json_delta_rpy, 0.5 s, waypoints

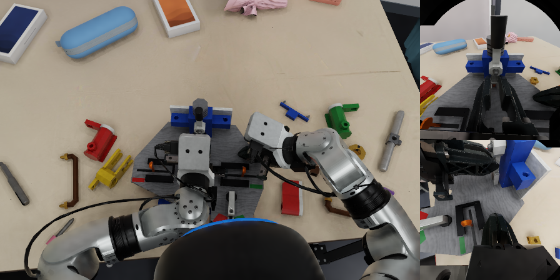R 318 -75 82, 33 68 -65, 91 -42 2, 0. L 349 6 116, 95 -17 -25, -17 -99 0, 11. Camera 37 23 696, 46 -5 -89, -11 -99 0

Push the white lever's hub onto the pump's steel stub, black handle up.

{"right": {"position": {"x": -2.6, "y": -0.9, "z": -8.2}, "rotation": {"roll": -0.6, "pitch": 1.5, "yaw": -0.5}, "grip": 0.01}, "left": {"position": {"x": 6.5, "y": 0.8, "z": 2.3}, "rotation": {"roll": 0.4, "pitch": 0.0, "yaw": 0.2}, "grip": 0.00}}
